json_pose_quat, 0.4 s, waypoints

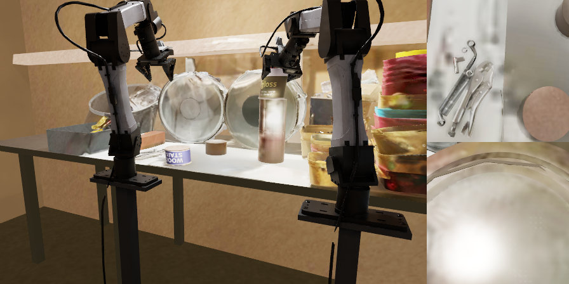R 429 -35 312, 57 54 -62, 59 -79 -14, 91. L 271 360 314, 49 2 -87, 1 -100 -2, 94. Camera -654 -284 280, 89 41 -19, 42 -91 0
{"right": {"position": [0.429, -0.035, 0.312], "rotation": [0.197, -0.864, -0.254, -0.388], "gripper": 0.091}, "left": {"position": [0.271, 0.360, 0.314], "rotation": [0.012, -0.967, -0.001, -0.253], "gripper": 0.094}}

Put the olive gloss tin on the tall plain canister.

{"right": {"position": [0.425, -0.039, 0.311], "rotation": [0.197, -0.859, -0.255, -0.399], "gripper": 0.076}}
